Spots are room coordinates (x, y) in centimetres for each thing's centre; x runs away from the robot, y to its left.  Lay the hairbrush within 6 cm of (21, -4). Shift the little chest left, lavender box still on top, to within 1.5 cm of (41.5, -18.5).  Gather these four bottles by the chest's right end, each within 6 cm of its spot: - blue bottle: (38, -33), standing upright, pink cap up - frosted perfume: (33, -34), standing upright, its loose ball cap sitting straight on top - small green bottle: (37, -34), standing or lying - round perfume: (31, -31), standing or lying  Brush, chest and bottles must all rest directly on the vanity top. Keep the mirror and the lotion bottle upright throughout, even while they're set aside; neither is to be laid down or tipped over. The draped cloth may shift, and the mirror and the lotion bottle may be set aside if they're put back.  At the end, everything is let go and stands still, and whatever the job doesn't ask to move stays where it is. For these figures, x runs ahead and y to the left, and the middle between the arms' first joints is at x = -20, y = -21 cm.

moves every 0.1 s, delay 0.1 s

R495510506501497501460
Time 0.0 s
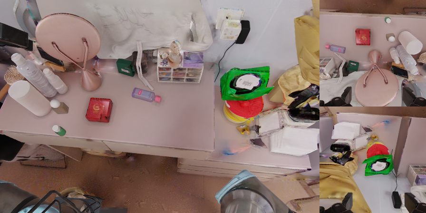C564 R595590321502589546400500504087 L415587330504588547400501507087

R490519512502494501460
R479539524504487502460
R471555533506482503490
R463570542507477504460
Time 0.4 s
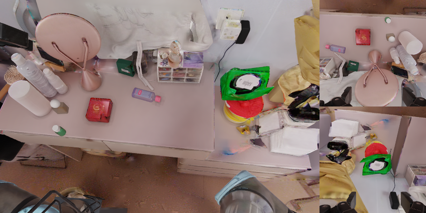C564 R591598326496587549400498495056 L415587330504588547400501507087

R457579547508474504460
R454585551509473504460
R452588552509472505460
R450589553510471505460
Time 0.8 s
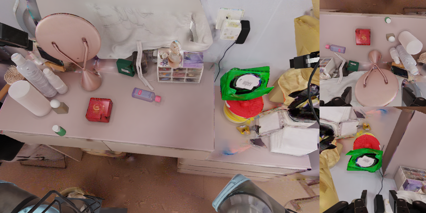C564 R581617338482583552404496473022 L415587330504588547400501507087

R450590553510471505471
R449589553510471505485
R449589553510471505492
R449588554510470505500
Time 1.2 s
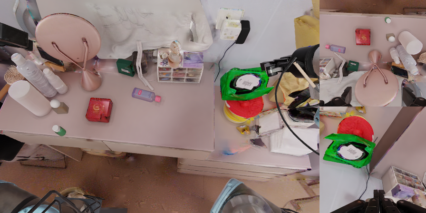C564 R571636350467579553412495453001 L415587330504588547400501507087

R450587556510470505500
R451585557509470505500
R452582559509471505500
R457572556509473504499
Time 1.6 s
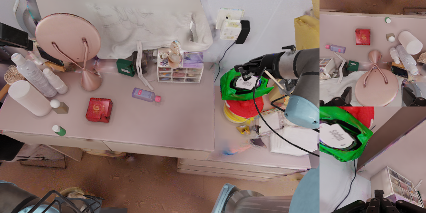C564 R559657363451573548427496432000 L415587330504588547400501507087

R461564551508476504499
R469551541507481503499
R476540532505485502499
R484526522504490502499
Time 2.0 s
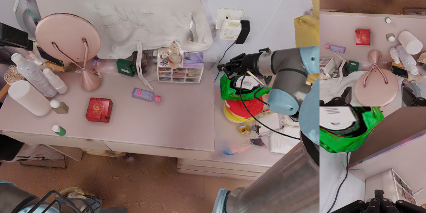C564 R550672376440568542442499419000 L415587330504588547400501507087

R490516513502494501499
R494508507501497501499
R497504504
R498502502
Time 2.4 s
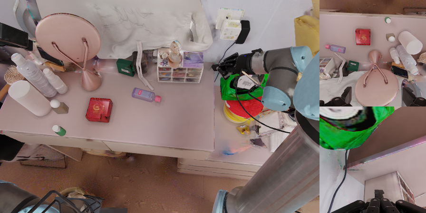C564 R548675378438567541445499417000 L415587330504588547400501507087

hold
hold
hold
hold
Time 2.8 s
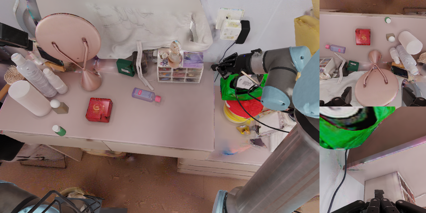C564 R547676379438567541445499416000 L415587330504588547400501507087

hold
R496509504
R492520508
R487528512
R482534515
R478528513
R475521510
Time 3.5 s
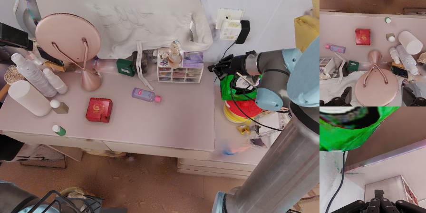C564 R544682381438567541445499416000 L415587330504588547400501507087

R475513506
R476507504
R477504502
R478502502
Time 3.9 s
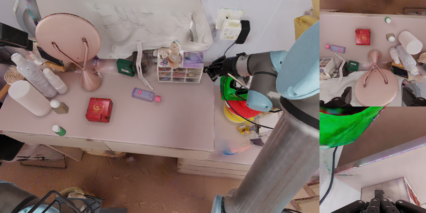C564 R538685383438567541445499416000 L415587330504588547400501507087

R478501501
R478501501
R478500501
R478500501
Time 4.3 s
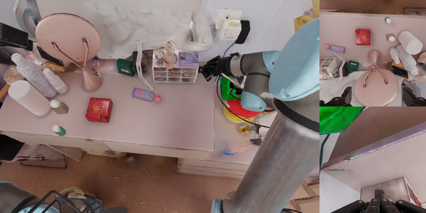C564 R533685383438567541445499416000 L415587330504588547400501507087

R479500501
R481500501
R486501501
R491501501
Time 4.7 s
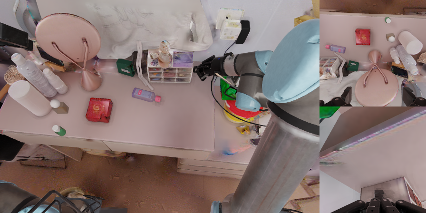C564 R527685383438567541445499416000 L415587330504588547400501507087

R500495495
R507490489
R515483482
R521477476
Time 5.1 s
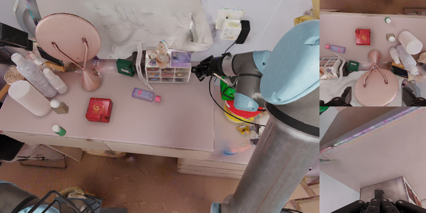C564 R528683381438567540445499416000 L415587330504588547400501507087

R521478477
R519481479
R513487485
R508492490
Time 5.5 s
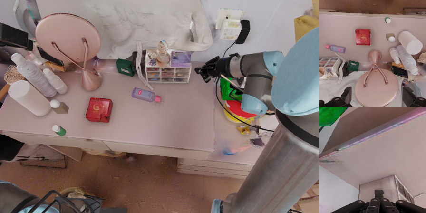C564 R532679377438567540445499416000 L415587330504588547400501507087

R505495494
R503497497
R502498498
hold
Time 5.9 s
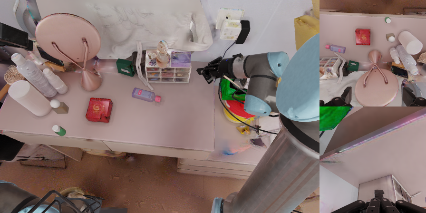C564 R533678376438567540445499416000 L415587330504588547400501507087

hold
hold
hold
hold
R495500490500499499540
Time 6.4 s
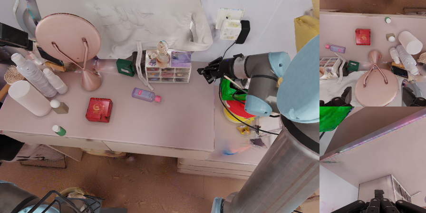C564 R534678375438567541445499416000 L415587330504588547400501507087

R490499480500498499540
R478496460500496499540
R467495444500494499540
R450493436500491498540
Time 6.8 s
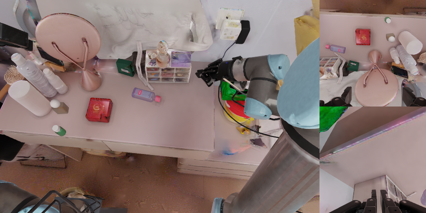C564 R531677369437567539447499415024 L415587330504588547400501507087

R436493433499488498540
R423493444499486497532
R414494456499484497529
R416496470499485497523
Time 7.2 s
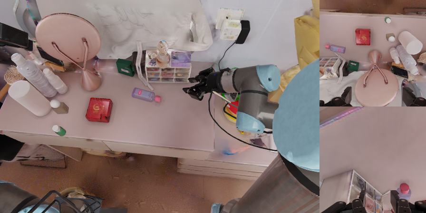C564 R512675354435569531457500410063 L415587330504588547400501507087

R420497480499486497511
R435497489499488498500
R448499493499491498500
R465500496499494499500
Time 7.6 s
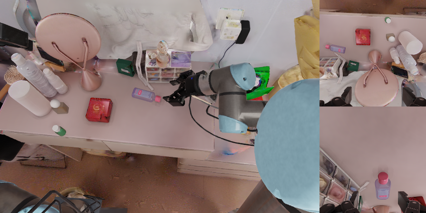C564 R497674350433570524466500406069 L415587330504588547400501507087

R478500497500496499500
R488501499
R494501499
R497501500
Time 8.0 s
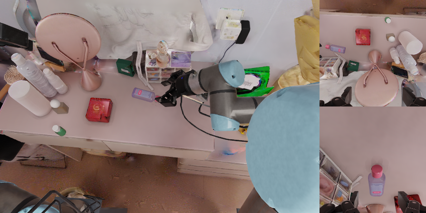C564 R492674349433571522469500405069 L415587330504588547400501507087

hold
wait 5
R493508502
R486516504
R477527507
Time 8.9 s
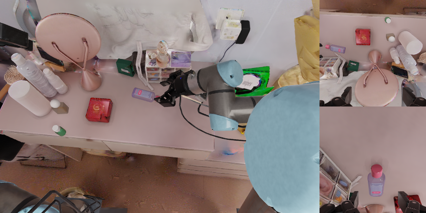C564 R490676350433571522469500405069 L415587330504588547400501507087

R469536510500499500500
R469537510
R470535510
R476528508
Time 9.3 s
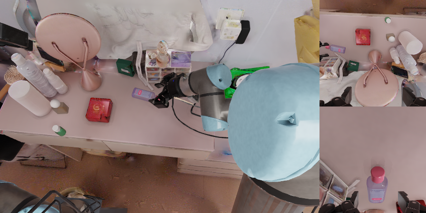C564 R483685352433571522470500405069 L415587330504588547400501507087

R481522506
R486516504
R490511502
R494507501
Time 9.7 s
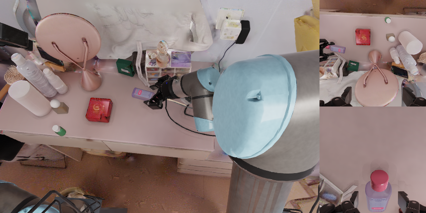C564 R479689353433571522470500405069 L415587330504588547400501507087

R497504501
R498502500
hold
hold
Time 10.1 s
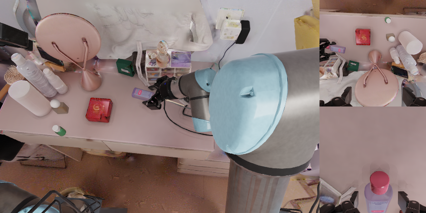C564 R479690353433571522470500405069 L415587330504588547400501507087

hold
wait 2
R501500500500499500460
R501500500500499500460
R501500500500499500460
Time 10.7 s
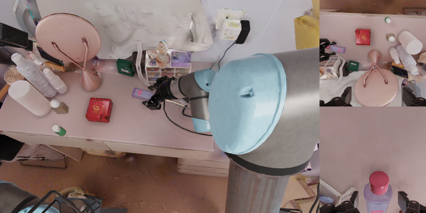C564 R478690353433571521470500405069 L415587330504588547400501507087

hold
R501499501500500500460
R500498501500500500460
R503488500500500500460
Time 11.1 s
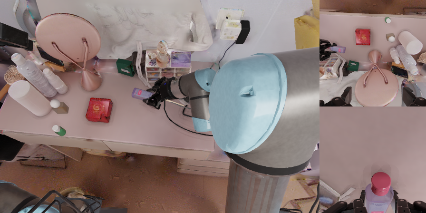C564 R479690353433571521471500404043 L415587330504588547400501507087

R505477499500500500460
R506472499500500500460
R506470497
R505478497
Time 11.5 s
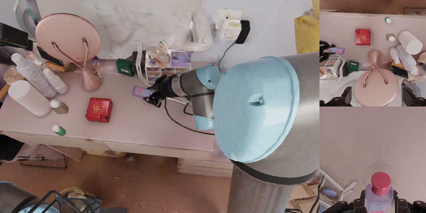C564 R480684353433571521471500404043 L415587330504588547400501507087

R503485498
R502492498
R501496498
R500499498
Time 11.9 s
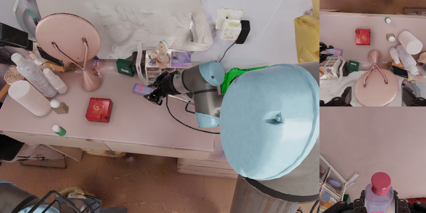C564 R481681353433571521471500404043 L415587330504588547400501507087

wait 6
R507498500503496497490
R515497500506492493490
R530494500513484486490
R544491501518477480490
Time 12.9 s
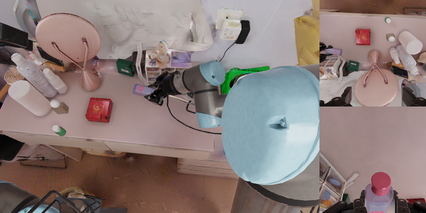C564 R484680353435573520477506403043 L415587330504588547400501507087

R555489501523470474490
R563488501527465470490
R567487501529463468490
R570486501530461466490
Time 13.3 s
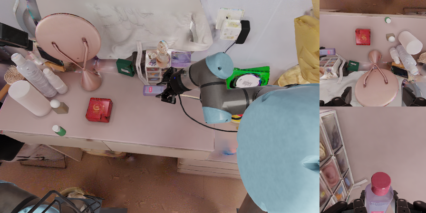C564 R495678353446581521503527404043 L415587330504588547400501507087

R571486502530461466490
R571486504530461465490
R569487507530461465490
R567488510530461465490
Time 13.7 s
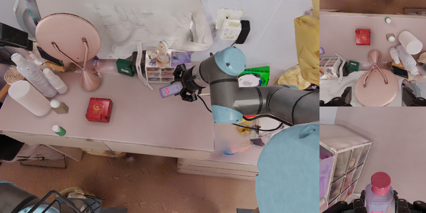C564 R514674354464589530547545424043 L415587330504588547400501507087

R563488514530461465490
R560489517530461465490
R555491524530461465490
R550492529530461465490
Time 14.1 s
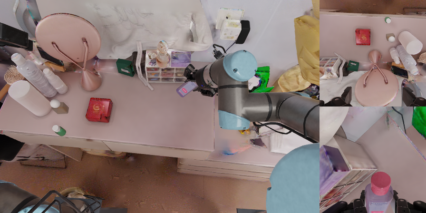C564 R527672357476588541577543452043 L415587330504588547400501507087

R543495537530461465490
R537498543530461465490
R530500546528464467490
R524502547526466470490
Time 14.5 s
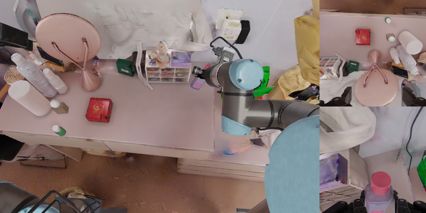C564 R537671368485580559597522495043 L415587330504588547400501507087

R518508544522472475490
R513513541518477479490
R508517533512485486490
R505519525507491491490
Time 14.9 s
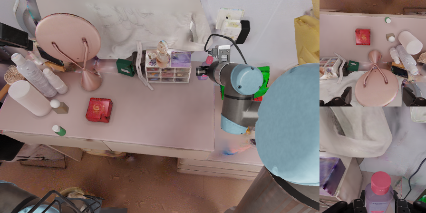C564 R540673377485573567599505516043 L415587330504588547400501507087

R503517517504495495490
R501514512502497497490
R501510508
R501506505
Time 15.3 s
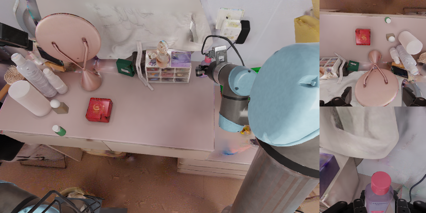C564 R541676381486571569598500520043 L415587330504588547400501507087

R501503503
R501502502
hold
hold
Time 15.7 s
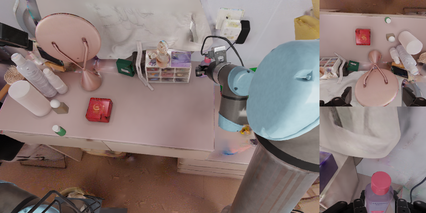C564 R541677381485571569598500521043 L415587330504588547400501507087

R501501501500500500520
R501500500500500500520
R501500500500501500520
R500500500500501500520
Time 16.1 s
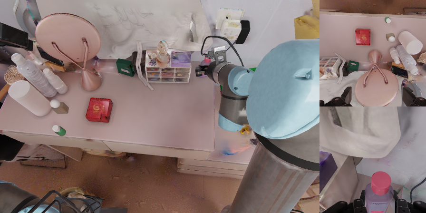C564 R541677382485571569598500521043 L415587330504588547400501507087

R500500500500501500519
R500500500500500500505
hold
hold
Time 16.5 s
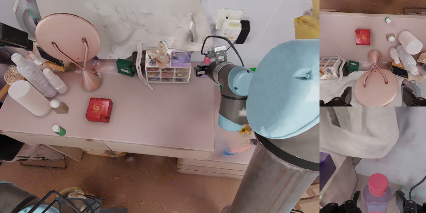C564 R541677382486571569598500520063 L415587330504588547400501507087

R500491491
R502482482
R492475469
R483470459499500500500
R459476454497500500500
R438482451496500500500
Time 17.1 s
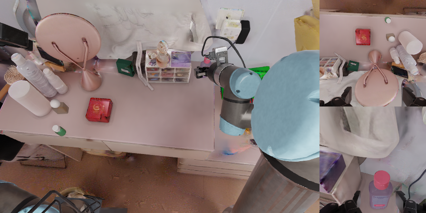C564 R537671373486571569598500521063 L415587330504588547400501507087

R420490450495500499500
R409495451495500499500
R403498451495500499500
R400499451495500499500
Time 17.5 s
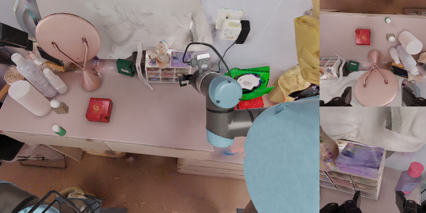C564 R519669362486574566598500521063 L415587330504588547400501507087

R398499452495500499500
R397499452495500499500
R397499452495500499500
R397501452495500499500
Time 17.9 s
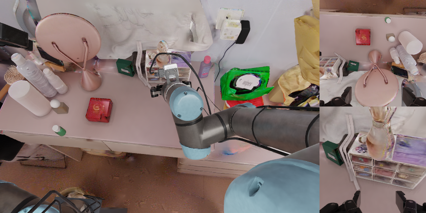C564 R491669350486577562598500521063 L415587330504588547400501507087

R397501451495500499500
R396501451495500499500
R396501451495501498500
R396501451495501498500
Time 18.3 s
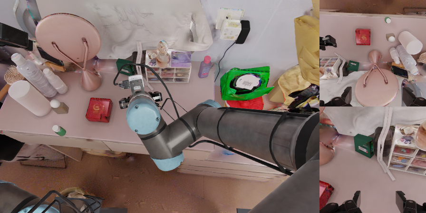C564 R469669340487580559598500521063 L415587330504588547400501507087

R396501452495500498500
R397501452495500499500
R397501452495500499500
R397502451495500499500
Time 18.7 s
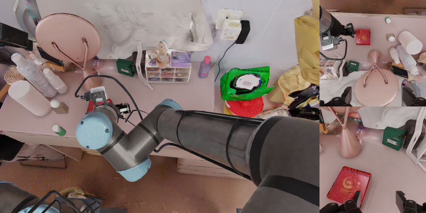C564 R444670328488582556598500521063 L415587330504588547400501507087

R398502452495500499500
R399502452495500499500
R407501456495500499500
R414501459496500499500
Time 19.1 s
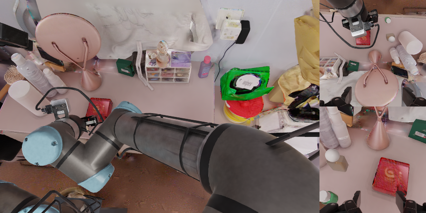C564 R417670316489585552598500521063 L415587330504588547400501507087

R431501467497500499500
R446501474
R462501482
R474501487498500499500
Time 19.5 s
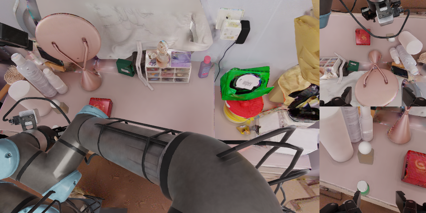C564 R403670309489586550598500521063 L415587330504588547400501507087

R481501491
R485501493
R490501495
R494500497
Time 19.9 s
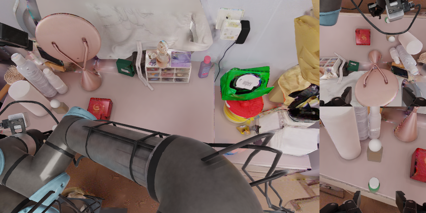C564 R399670307490587549598500521063 L415587330504588547400501507087

R497500498
hold
hold
hold
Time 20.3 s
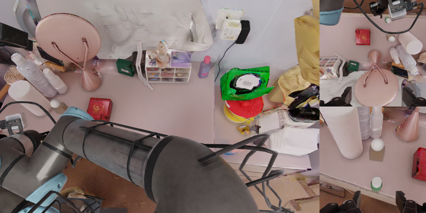C564 R398670306490587549598500521063 L415587330504588547400501507087

hold
R499511506500500500493
R498521511500500500493
R497534519500500500493
R496543526
R496544527
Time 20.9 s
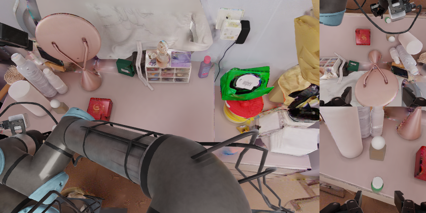C564 R397676309490587549598500521056 L415587330504588547400501507087

R496542526
R497534521
R498527517
R499519513
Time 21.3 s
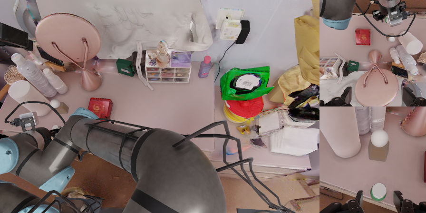C564 R396685314490587549598500521056 L415587330504588547400501507087

R500513510
R500508507
R500504505
R500502503
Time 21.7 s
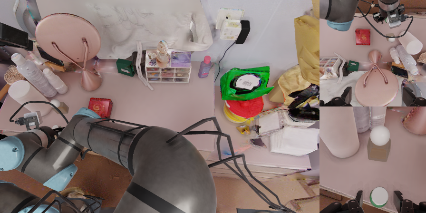C564 R396689316490587549598500521056 L415587330504588547400501507087

R500501502
hold
hold
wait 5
R500500500500500500460
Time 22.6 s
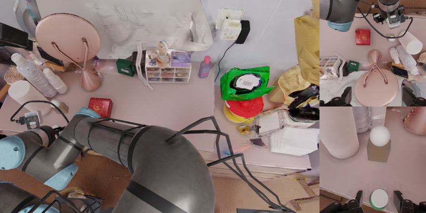C564 R396689317490587549598500521056 L415587330504588547400501507087

R500500500500500500460
R500500500500500500460
hold
R500499500500500500460
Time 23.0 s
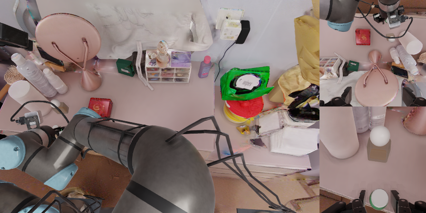C564 R396689317490587549598500521032 L415587330504588547400501507087

R501499500500500500468
R501489498500500500469
R501478496500500500469
R501472495500500500469
